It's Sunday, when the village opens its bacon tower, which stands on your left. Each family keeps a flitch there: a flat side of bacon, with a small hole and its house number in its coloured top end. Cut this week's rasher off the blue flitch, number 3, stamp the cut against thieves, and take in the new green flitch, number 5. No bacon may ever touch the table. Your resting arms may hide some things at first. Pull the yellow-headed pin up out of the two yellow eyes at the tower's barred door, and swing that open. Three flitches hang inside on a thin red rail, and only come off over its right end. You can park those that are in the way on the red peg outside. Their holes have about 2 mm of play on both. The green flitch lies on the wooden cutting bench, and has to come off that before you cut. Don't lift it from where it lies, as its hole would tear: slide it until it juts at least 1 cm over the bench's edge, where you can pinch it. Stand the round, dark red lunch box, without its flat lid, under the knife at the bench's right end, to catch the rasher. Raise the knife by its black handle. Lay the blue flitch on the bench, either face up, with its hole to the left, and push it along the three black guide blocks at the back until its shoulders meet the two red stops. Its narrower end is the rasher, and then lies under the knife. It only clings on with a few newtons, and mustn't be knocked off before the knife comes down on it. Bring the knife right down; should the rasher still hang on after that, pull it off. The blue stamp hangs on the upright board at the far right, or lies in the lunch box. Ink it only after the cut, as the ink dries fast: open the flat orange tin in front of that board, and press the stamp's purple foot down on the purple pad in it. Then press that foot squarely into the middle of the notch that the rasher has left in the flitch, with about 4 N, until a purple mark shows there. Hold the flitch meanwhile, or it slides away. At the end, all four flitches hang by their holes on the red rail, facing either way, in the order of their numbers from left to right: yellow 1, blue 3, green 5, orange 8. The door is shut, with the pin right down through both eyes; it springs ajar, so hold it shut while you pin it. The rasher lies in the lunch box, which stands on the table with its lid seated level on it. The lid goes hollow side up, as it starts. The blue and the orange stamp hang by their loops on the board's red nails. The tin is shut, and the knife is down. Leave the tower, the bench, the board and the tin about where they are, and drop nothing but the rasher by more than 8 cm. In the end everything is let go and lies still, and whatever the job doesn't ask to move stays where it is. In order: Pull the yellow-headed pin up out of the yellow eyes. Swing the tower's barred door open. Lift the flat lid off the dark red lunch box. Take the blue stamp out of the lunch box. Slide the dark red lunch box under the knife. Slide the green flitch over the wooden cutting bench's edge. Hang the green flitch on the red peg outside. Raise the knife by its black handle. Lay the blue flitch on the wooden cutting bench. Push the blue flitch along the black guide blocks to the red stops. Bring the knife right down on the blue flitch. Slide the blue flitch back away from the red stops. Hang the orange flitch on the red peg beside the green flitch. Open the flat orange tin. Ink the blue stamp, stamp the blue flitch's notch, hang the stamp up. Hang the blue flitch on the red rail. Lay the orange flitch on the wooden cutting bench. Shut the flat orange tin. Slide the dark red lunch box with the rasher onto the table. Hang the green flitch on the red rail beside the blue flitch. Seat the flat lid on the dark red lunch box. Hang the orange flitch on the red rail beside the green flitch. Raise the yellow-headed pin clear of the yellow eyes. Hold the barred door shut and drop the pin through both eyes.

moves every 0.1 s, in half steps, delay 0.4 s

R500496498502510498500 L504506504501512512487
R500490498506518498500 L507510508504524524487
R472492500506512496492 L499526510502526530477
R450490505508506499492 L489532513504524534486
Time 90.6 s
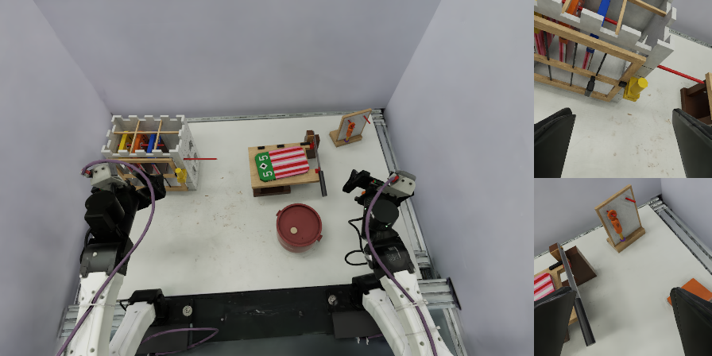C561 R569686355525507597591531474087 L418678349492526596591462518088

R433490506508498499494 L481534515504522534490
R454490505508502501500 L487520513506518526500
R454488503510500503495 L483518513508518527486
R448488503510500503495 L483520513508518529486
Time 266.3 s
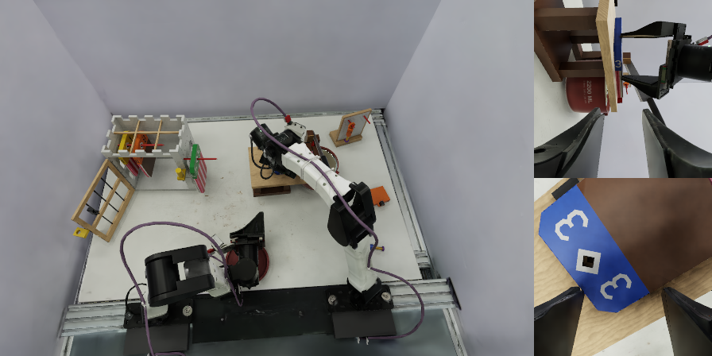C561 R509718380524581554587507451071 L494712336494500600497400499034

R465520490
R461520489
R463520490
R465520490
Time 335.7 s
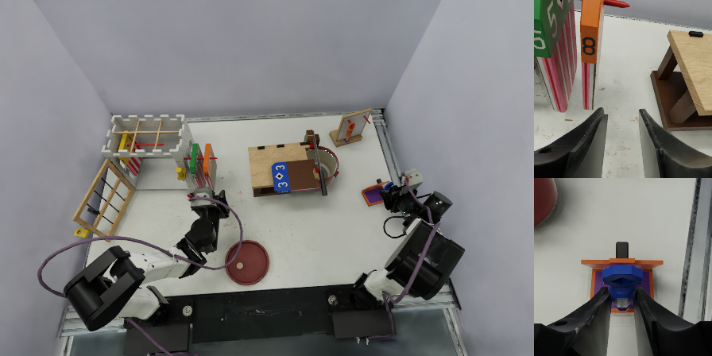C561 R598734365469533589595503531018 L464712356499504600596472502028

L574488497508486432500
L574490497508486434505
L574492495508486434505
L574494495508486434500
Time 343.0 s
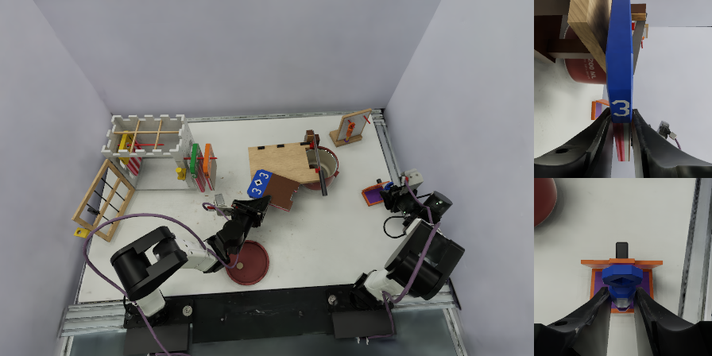C561 R598734365469533589595503531018 L499711352536510593506401509014

L477432488519506483490
L474436492519502483490
L474434496519498483490
L474434496519496483490
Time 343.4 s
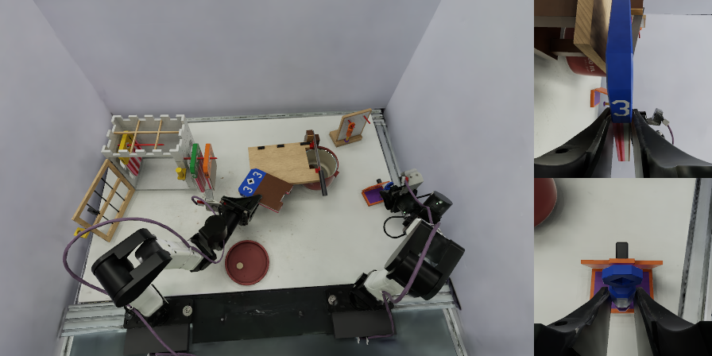C561 R598734365469533589595503531018 L493709351546511588505401510014

L474430496521496483490
L472430498521496483490
L474432498521496483490
L480434497521498483490
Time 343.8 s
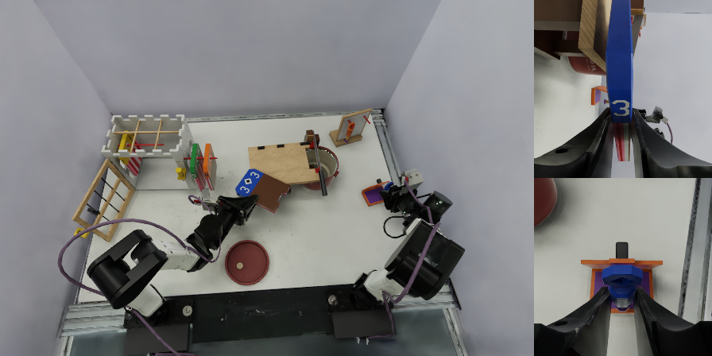C561 R598734365469533589595503531018 L491710352546511588505401510014

L486434493521498483490
L491432491521500483490
L491432491521500483490
L491432491521500483490
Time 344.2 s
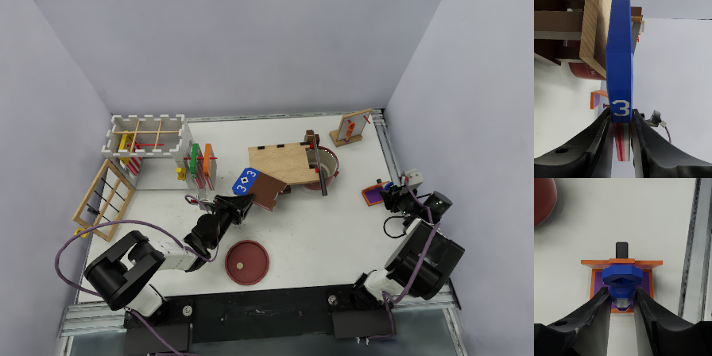C561 R598734365469533589595503531018 L488709353544511589505401510014

L492434494521500483490
L494440498519500485490
L496454500515500489490
L498470500510500493490
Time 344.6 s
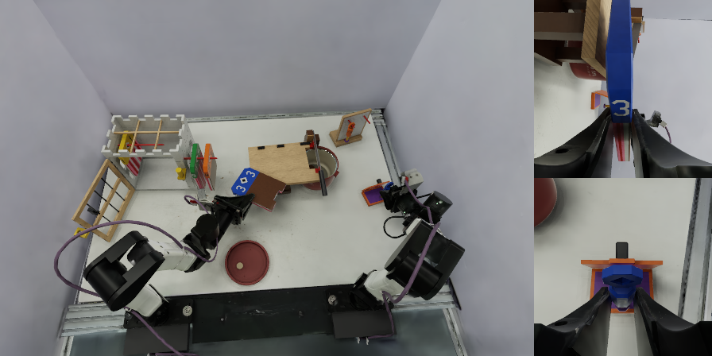C561 R598734365469533589595503531018 L488708352544510589504401510014

L500482498506500494490
L502492498
hold
L502504500
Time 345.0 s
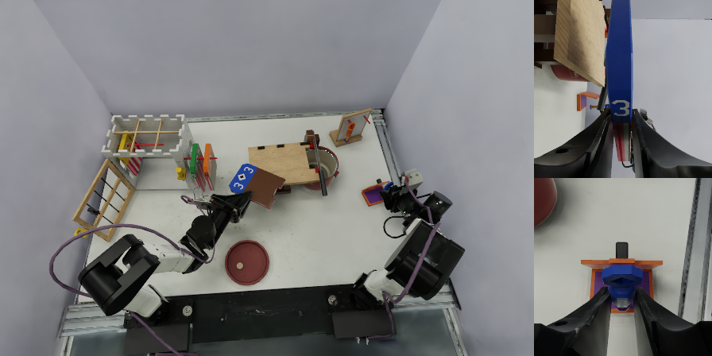C561 R598734365469533589595503531018 L487702352544502590498400503014

L502508500
L502508500
L502508500
L502508500
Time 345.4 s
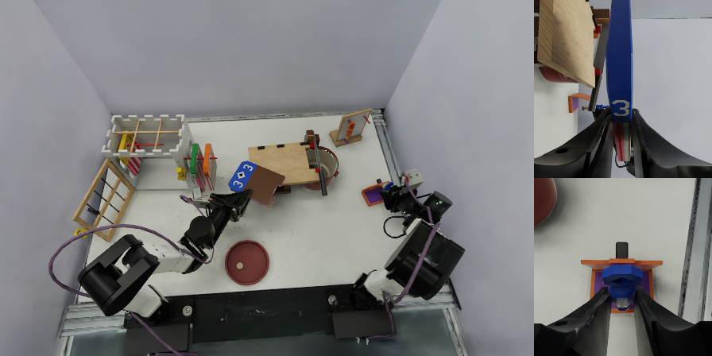C561 R598734365469533589595503531018 L487700351544499590496400500014

L502508500
L500508500
L500508502
R505494510508500499490 L500508502
R511486519516500495490 L500508500
R507500520516500495490 L502508500
R499522518512500501490 L500508500
R488548505503500508490 L500506502
R478562495497498514490
R477556490495498512490
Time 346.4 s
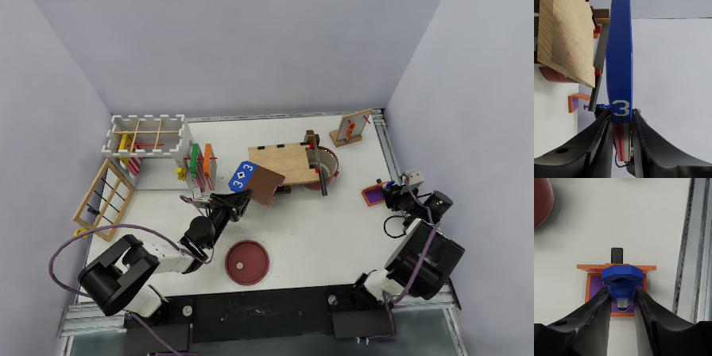C561 R600731367471529591595497531018 L487700351544499590497400500014

R480542493497498510490
R480534493497498508490
R479536491495498510490
R477534488493496512490
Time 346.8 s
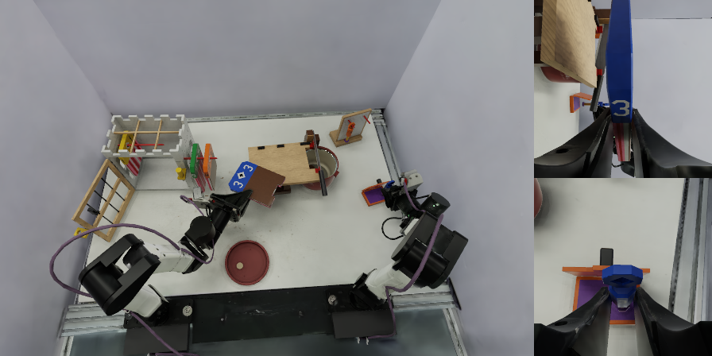C561 R601737369471528592595498530018 L487701352544499590497400501014

R477530486493498512490
R471524480489496515490
R468524474485496519490
R466504468483496521490
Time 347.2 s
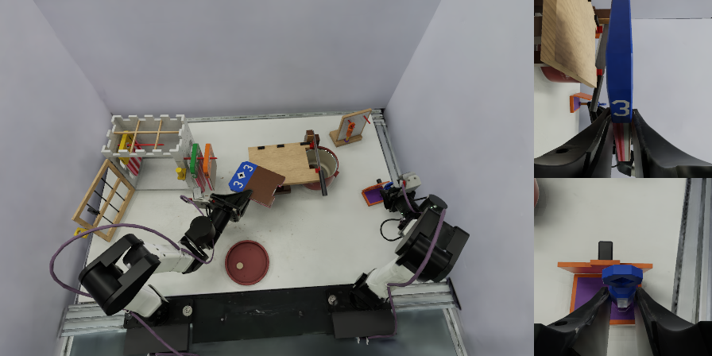C561 R601739369472527592595498530018 L487701352544499590497400501014

R464484464483494521490
R467458458484496523490
R471436456488496523490
R478412467498508530490
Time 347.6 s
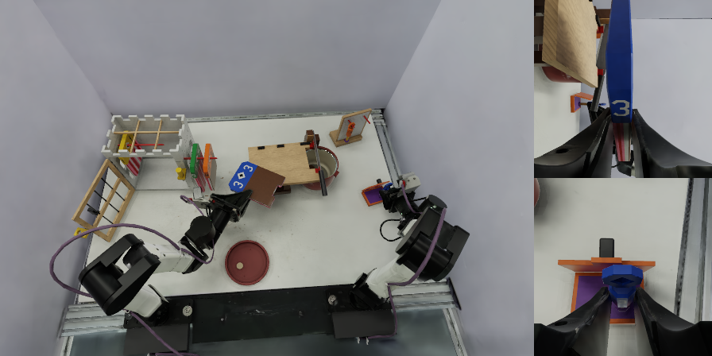C561 R600740368471528591595500530018 L487701352544500590497400501014

R484396475506518538490
R460414473505524552490
R440438470500524562490
R424468465496524570490
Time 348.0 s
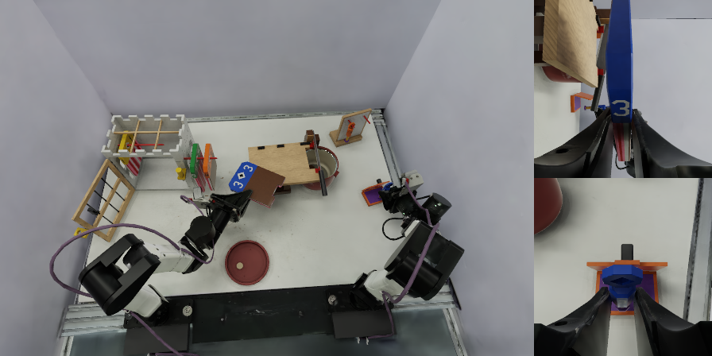C561 R597729364469529591595505531018 L487701352544500590497400501014

R422482469493524572490
R426488473496526570490
R433490476496530566490
R439494478496532564490
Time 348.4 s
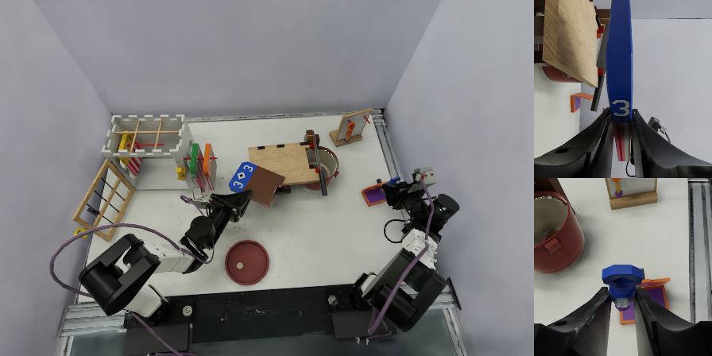C561 R590713360474518595595523521019 L487701352544500590497400501014

R445498478496534564490
R453508481494538564490
R463520482492542566490
R467526482490542561490
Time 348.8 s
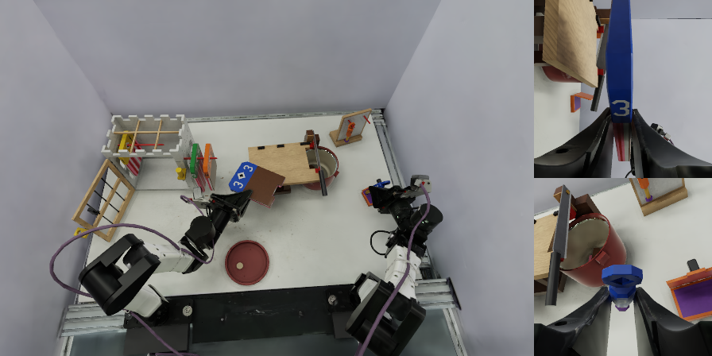C561 R576707356478511597587548514019 L487701352544500590497400501014

R473530482490542559490
R479526485493542554490
R483522487495540550490
R489518489497538548490
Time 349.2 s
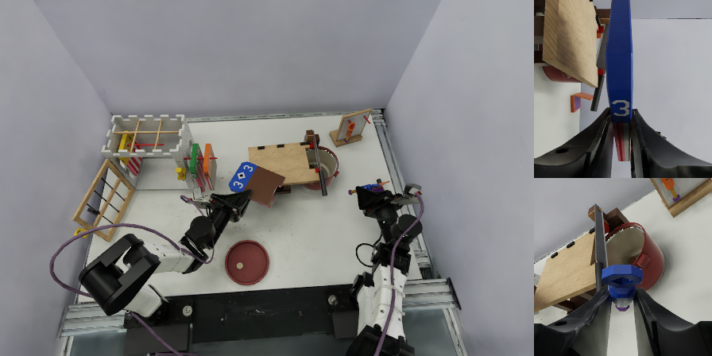C561 R565702354487503599574567508019 L487701352544500590497400501014

R495518492497538546490
R497516492499538544490
R497510492501536542490
R497506492503536544490
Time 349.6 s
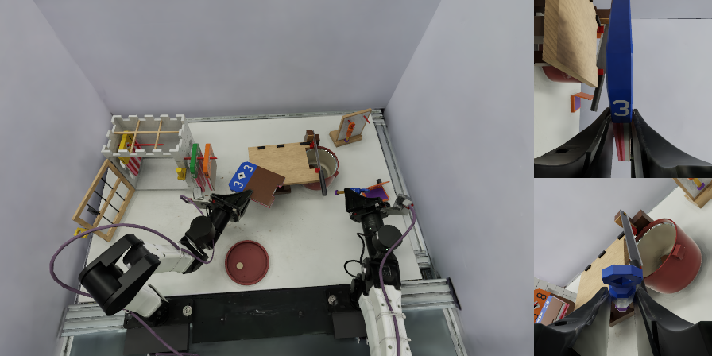C561 R555697350494496600558581507019 L487701352544500590497400501014

R501500492507536547490
R499494492511536553490
R495494492512536557490
R487496489510534561490
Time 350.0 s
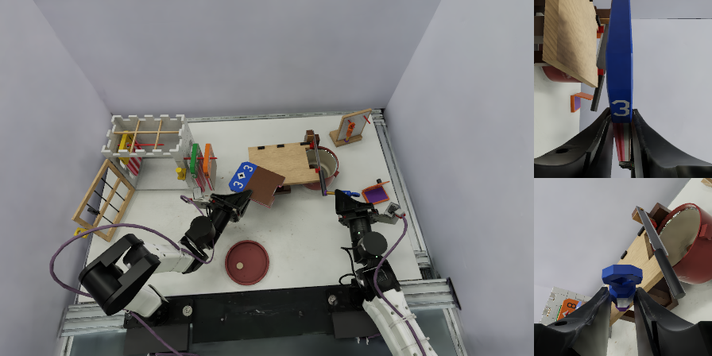C561 R548694348501494600542590505019 L487701352544500590497400501014

R483498485510532565490
R479506483508530563490
R475514480506528561490
R465522486501520546490
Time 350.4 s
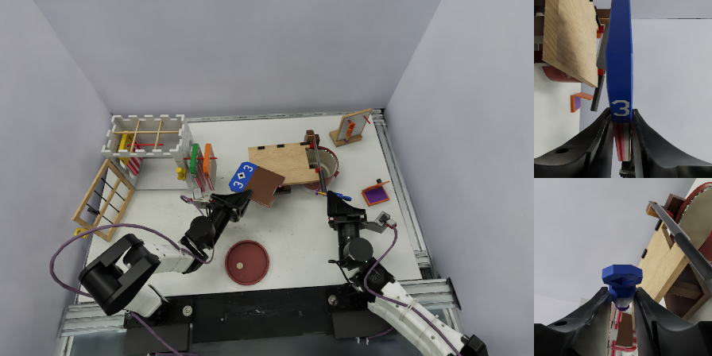C561 R541692346508492599522597506019 L487701352544500590497400501014

R462520492502514534490
R470506498502510526490
R470494506505508520490
R471496508503506514490
